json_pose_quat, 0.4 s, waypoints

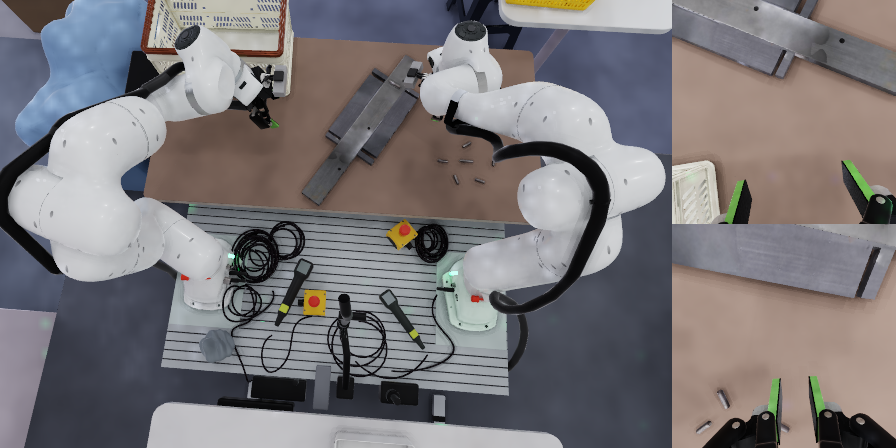R 469 -251 78, -1 -1 -100, 96 -27 -1, 28. L 402 221 138, 3 -42 -91, -100 -7 1, 88. Camera -184 13 1182, 25 1 -97, 7 -100 1
{"right": {"position": [0.469, -0.251, 0.078], "rotation": [0.001, 0.796, 0.605, -0.007], "gripper": 0.028}, "left": {"position": [0.402, 0.221, 0.138], "rotation": [0.148, 0.716, -0.664, 0.155], "gripper": 0.088}}

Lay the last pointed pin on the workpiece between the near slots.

{"right": {"position": [0.350, -0.363, 0.044], "rotation": [0.000, 0.709, 0.705, -0.002]}}
